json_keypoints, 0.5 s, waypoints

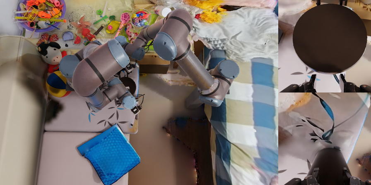R 79 161 526, -40 -2 -92, 17 -98 -5, 48. L -98 131 530, 25 10 -96, 19 -98 -5, 48. Camera -435 43 2004, 26 1 -97, 2 -100 0
{"right": {"points": [127.1, 163.6, 636.4, 73.4, 194.7, 528.1, 85.2, 127.6, 524.6]}, "left": {"points": [-128.4, 119.4, 645.2, -91.8, 97.8, 527.9, -104.9, 164.6, 531.3]}}

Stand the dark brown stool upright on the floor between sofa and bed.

{"right": {"points": [122.7, 162.7, 624.6, 68.9, 193.5, 516.4, 80.6, 126.7, 512.9]}, "left": {"points": [-124.7, 119.4, 633.6, -88.3, 97.6, 516.2, -101.3, 164.8, 519.7]}}
